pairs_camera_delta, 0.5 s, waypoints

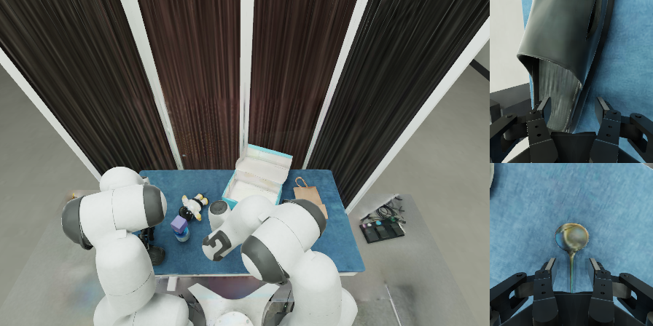R -105 375 1130, -2 63 77, -89 34 -30, 40. L -452 372 1095, -1 94 34, -2 -34 94, 53. Camera 1136, 2 -63 -78

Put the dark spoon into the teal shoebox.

R: position x=+0 y=+1 z=+2 rotation rx=+0.2 ry=+0.0 rz=+0.0 grip=-40 | L: position x=+5 y=-77 z=-42 rotation rx=+6.0 ry=+0.2 rz=+0.3 grip=+10
